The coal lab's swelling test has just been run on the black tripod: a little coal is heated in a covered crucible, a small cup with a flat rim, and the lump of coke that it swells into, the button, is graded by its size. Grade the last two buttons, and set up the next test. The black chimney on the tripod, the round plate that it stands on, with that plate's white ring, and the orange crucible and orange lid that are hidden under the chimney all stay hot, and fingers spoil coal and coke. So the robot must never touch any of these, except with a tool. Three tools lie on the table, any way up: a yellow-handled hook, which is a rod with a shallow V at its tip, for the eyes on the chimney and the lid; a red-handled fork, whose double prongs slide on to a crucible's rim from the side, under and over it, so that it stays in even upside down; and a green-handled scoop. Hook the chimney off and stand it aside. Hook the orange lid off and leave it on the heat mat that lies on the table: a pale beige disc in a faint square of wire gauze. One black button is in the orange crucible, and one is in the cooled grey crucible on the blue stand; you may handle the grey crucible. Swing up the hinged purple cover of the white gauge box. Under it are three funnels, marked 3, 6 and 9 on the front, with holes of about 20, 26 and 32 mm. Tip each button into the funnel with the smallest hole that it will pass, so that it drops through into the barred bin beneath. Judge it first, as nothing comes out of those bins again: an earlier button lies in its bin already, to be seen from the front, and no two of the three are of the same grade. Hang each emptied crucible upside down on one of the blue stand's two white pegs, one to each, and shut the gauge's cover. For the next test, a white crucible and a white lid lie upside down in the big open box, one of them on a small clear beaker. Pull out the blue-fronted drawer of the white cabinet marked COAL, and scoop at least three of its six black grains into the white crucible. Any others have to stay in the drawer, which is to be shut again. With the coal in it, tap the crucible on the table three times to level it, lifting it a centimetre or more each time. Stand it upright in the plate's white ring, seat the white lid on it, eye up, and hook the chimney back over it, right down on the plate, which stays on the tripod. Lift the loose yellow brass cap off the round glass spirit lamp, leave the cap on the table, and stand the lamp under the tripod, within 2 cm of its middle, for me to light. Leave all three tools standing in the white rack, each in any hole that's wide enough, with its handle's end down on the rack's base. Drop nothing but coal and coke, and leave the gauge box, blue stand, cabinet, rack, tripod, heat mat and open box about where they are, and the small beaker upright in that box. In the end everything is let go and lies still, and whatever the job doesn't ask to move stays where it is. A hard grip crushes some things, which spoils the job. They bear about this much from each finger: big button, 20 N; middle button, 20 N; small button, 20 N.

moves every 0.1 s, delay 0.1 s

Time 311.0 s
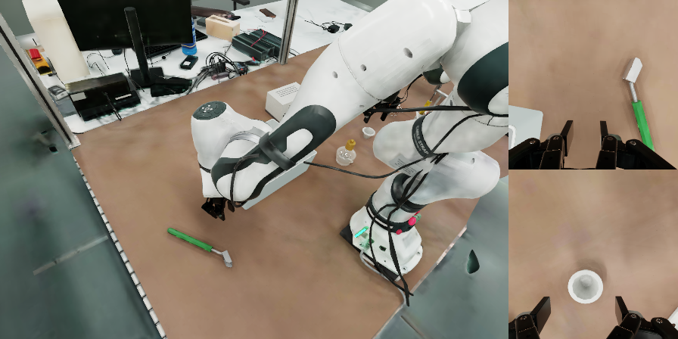C549 R637676475500600501596499527077e747566496 L490673351509599494438501422036e575532337

L458493476502489506500
L460491482502490506500
L460488483502491506500
L460487484502492507500e491505499
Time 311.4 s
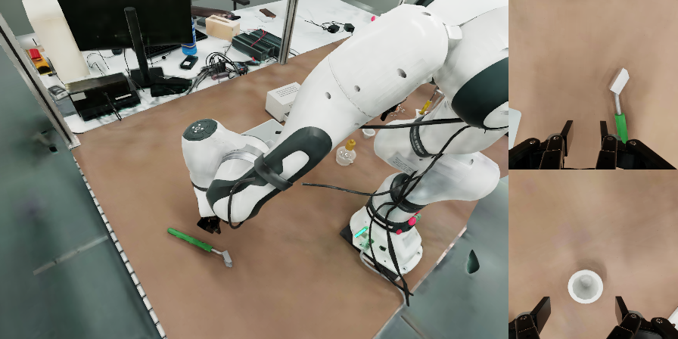C549 R637676475500600501596499527077e747566496 L487676345510599496445502417036e573534335

L461487484501493507500e492503502
L463486487501494507500
L464483492502494506500
L464482494503494506500
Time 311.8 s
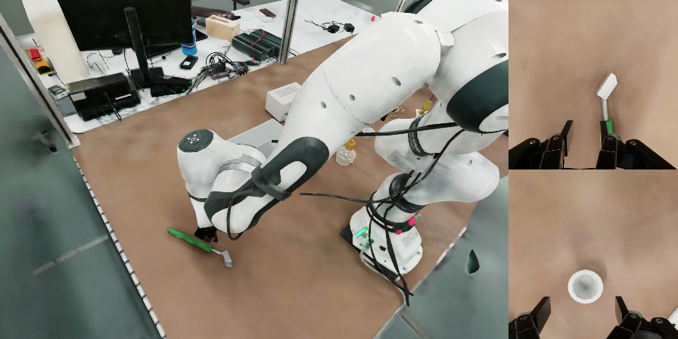C549 R637676475500600501596499527077e747566496 L486679340509599495450501414036e570536334

L463481493503494506500
L464482492503494506500e495501506
L465482494503495506500e495500507
L466480497502497506500
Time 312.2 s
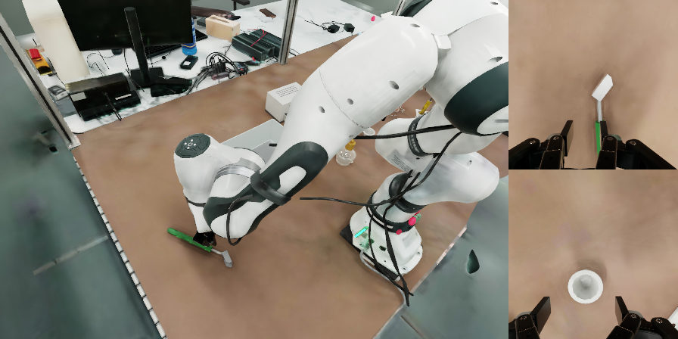C549 R637676475500600501596499527077e747566496 L485680337510599496454501411036e569536334

L466478500502500507500
L466477500502500507500
L466476499502500507500
L467476498502500507500
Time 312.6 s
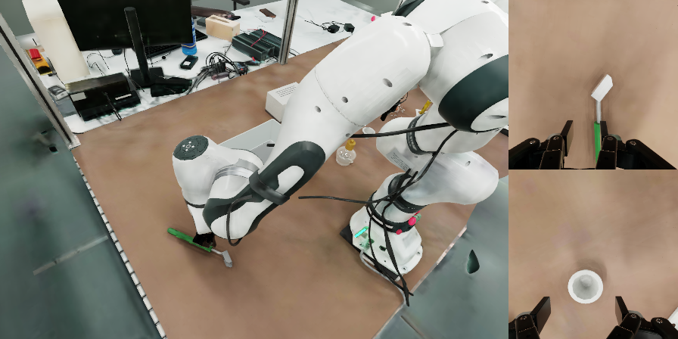C549 R637676475500600501596499527077e747566496 L484680337510599496455501411036e568537335

L467476499502500507500
L467476499502500507500
L467476499502500507500
L467476499502500507500
L467476499502500507500
L472479498502500506500
L482485498501500504500
L493491499
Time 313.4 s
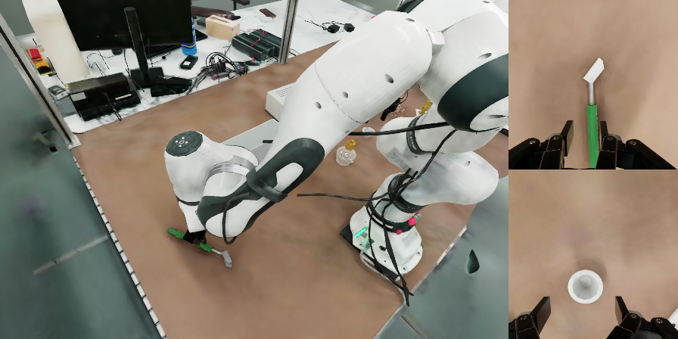C549 R637676475500600501596499527077e747566496 L477676337505600498456500410036e568537335

L499496500
L501497501
L501497501
L501497501
L501497500
L501497500
L501497500
L501497500
L501497500
L501497500
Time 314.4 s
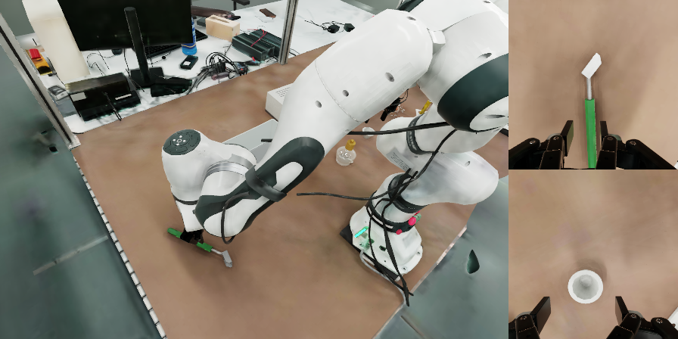C549 R637676475500600501596499527077e747566496 L476675337504600498456500410036e568537335

L501497499
L502509499
L503521498500499500500
L503532497
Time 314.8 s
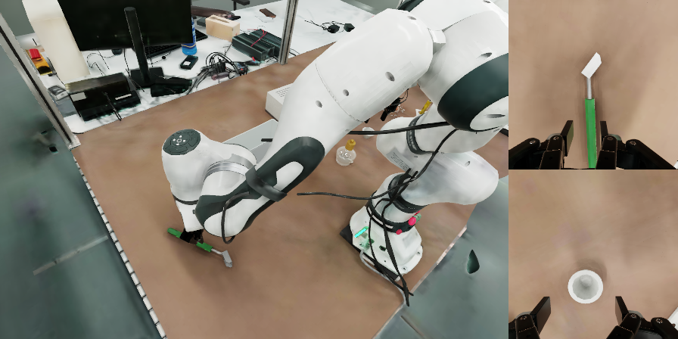C549 R637676475500600501596499527077e747566496 L476675337504600498456500410036e568537335

L503539497500498500500
L501536498
L500535499
L499530499
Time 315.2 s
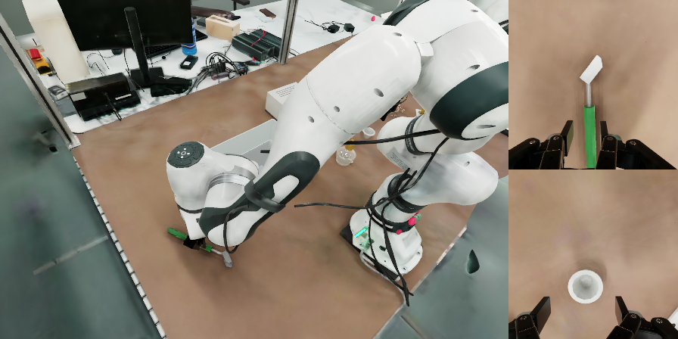C549 R637676475500600501596499527077e747566496 L477682337504600500456501410036e565539334

L498524498
L498521498e486511498
L497519498e487510499
L497519498
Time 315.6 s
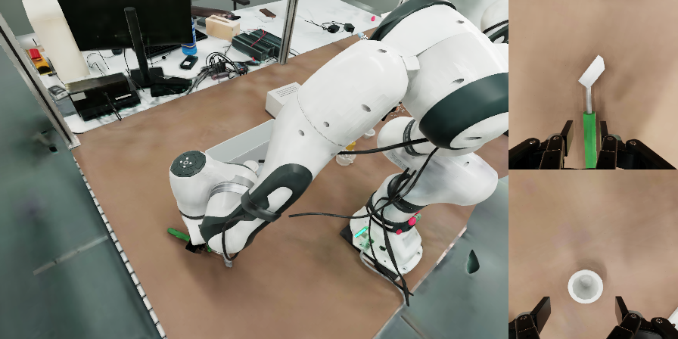C549 R637676475500600501596499527077e747566496 L478688336504600500457502410036e563541332

L497518500
L497519500
L497520499
L497518498
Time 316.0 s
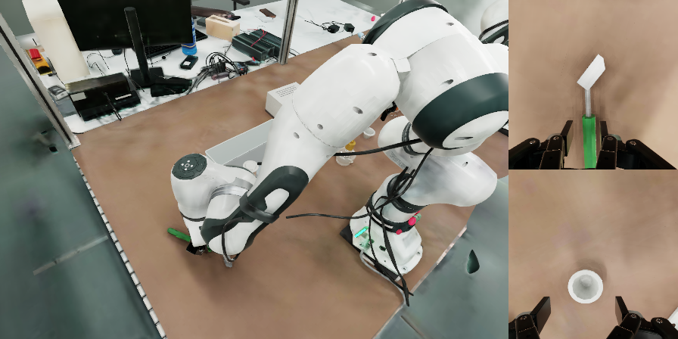C549 R637676475500600501596499527077e747566496 L478690337504600500456502410036e561542333

L496515498
L496512498
L495510498
L495509498
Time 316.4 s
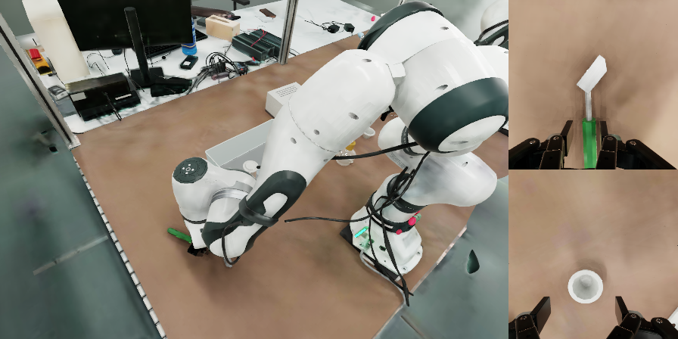C549 R637676475500600501596499527077e747566496 L478692337504600500457502410036e560543332

L495509498
L495509498
L495509498
L496509498
L497507499
L498504499
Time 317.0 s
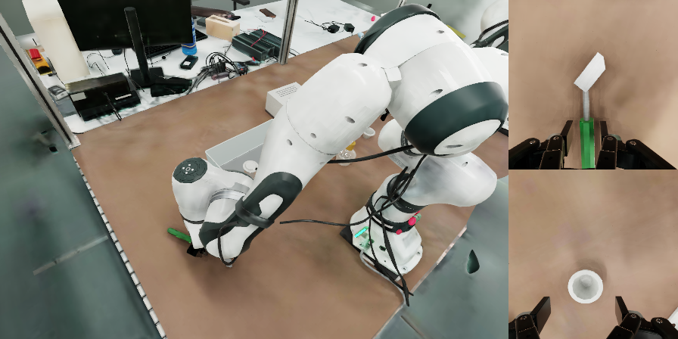C549 R637676475500600501596499527077e747566496 L478694336504600499457501410036e559544332

L498501499
hold
hold
hold
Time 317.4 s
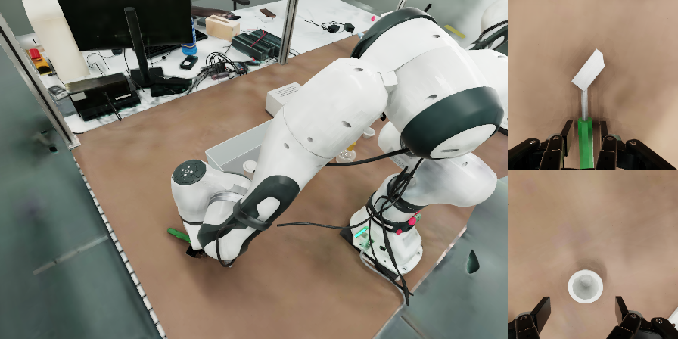C549 R637676475500600501596499527077e747566496 L477694336504600499457501410036e558545331

hold
hold
L501500500500499500465
L501500500500499500465
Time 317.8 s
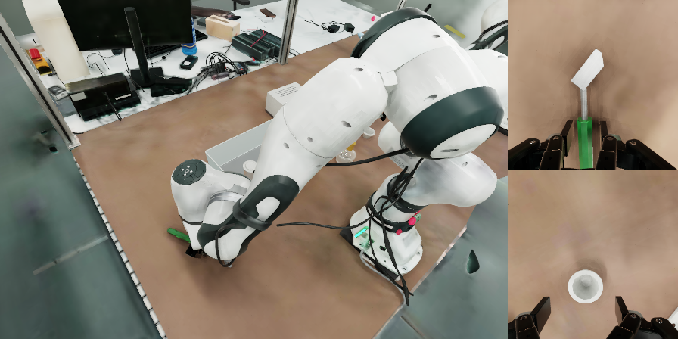C549 R637676475500600501596499527077e747566496 L477694336504600499457500410035e558545331

L501500500500499500466
L501500500500500500481
L501500500500500500484
L501500500500500500484
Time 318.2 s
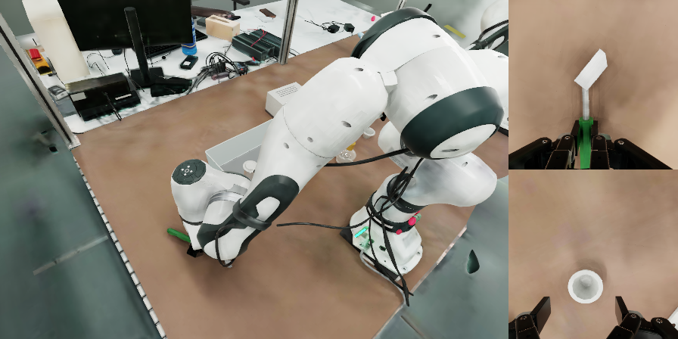C549 R637676475500600501596499527077e747566496 L477694336504600499458500409016e558545331

L501500500500500500484
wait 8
R499486509494496504468 L501486500
R497472518489492507468 L501472500
R498458527484488511470 L501456500
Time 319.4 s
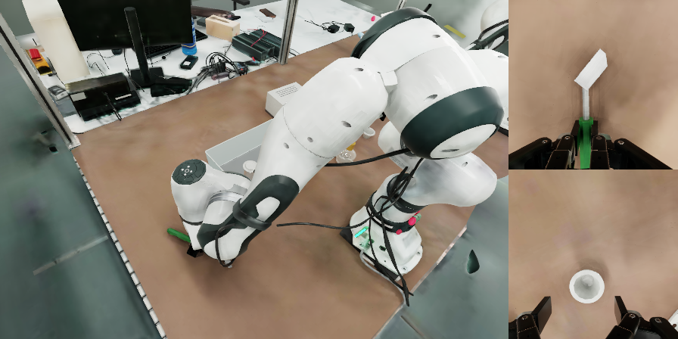C549 R636676475498600499596502528068e748564498 L477694336504600498458500409016e559544331

R502449534481486512486 L502441501
R506445534480486513500 L506427500
R508444532480486514500 L509419500
R507445529480487515500 L511414500
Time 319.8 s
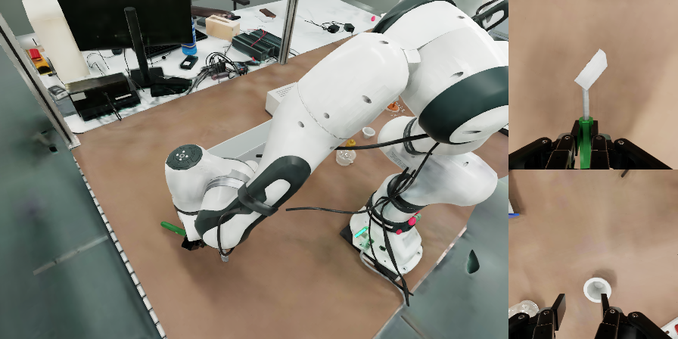C549 R633660486486596478590522538045e753554509 L474679336502600498459499409016e566538336

R506446528480489516500 L513413501
R503449526482491516500 L513436502501502498490
R502453525484493516500 L512460503501502498490
R501460520488495514500 L510482505502502498490
